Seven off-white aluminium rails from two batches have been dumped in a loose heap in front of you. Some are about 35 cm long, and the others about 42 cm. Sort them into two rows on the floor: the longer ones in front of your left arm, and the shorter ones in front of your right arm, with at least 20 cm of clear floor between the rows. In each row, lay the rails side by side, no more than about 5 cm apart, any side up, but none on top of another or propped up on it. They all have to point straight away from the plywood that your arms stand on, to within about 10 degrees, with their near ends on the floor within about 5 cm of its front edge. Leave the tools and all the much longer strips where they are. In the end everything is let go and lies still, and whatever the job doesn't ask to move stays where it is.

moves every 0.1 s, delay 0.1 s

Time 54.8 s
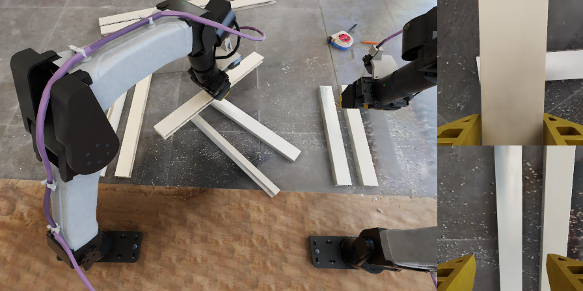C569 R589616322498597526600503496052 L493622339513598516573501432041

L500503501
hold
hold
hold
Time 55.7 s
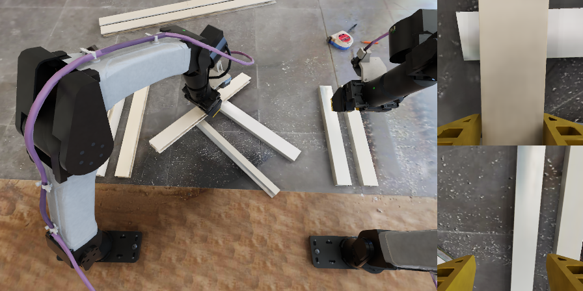C569 R575616318494597525600504508052 L481635331507599508580499440041

R421509480501480499500 L436473513518459491490
R422509482502480499500 L438482514519459492490
R422509482503480499500 L438491510517460493490
R423509482504480499500 L447499510515468495490
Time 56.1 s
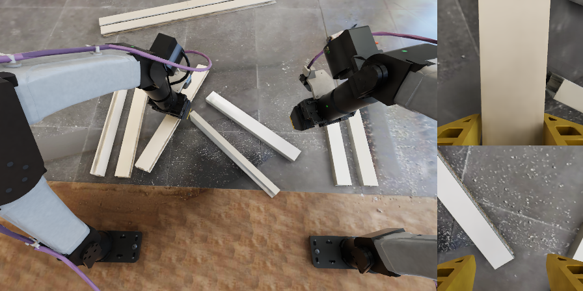C569 R548617310488597522594504535052 L458635327505598519597500475041

R423510483503481499500 L457502514515475496490
R423514484503481499500 L474504517514485496490
R421519487502482499500 L484504518513491497490
R426527493503484499500 L493501518512494497490
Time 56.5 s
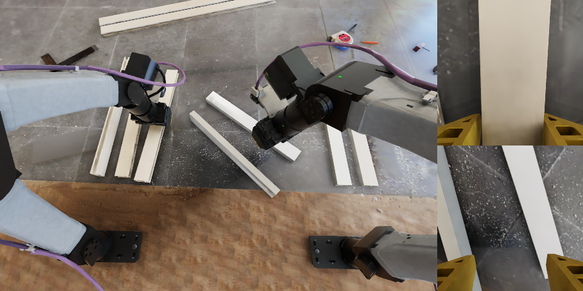C569 R523619301482597519581503558052 L447642326502597524600500492041

R433533498503487500500 L496502515509495498490
R453534503503493500500 L497503514508496498490
R467533507503497500500 L497505512506496499490
R480522509504500501500 L496504509504496499490
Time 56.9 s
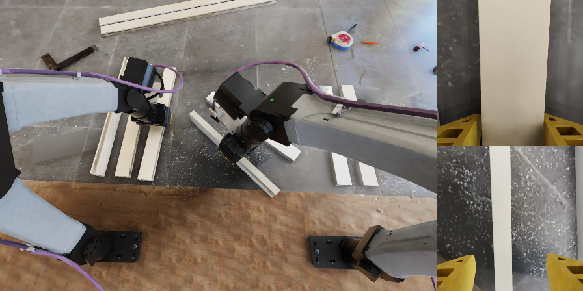C569 R508627297481597516573503569052 L447644328503596529600499493041

R486513509504501501500 L496501508503496500490
R490509507503501501500 L496499507503496500490
R492509505 L496499507503496500490
R493510504 L496500507503496500490
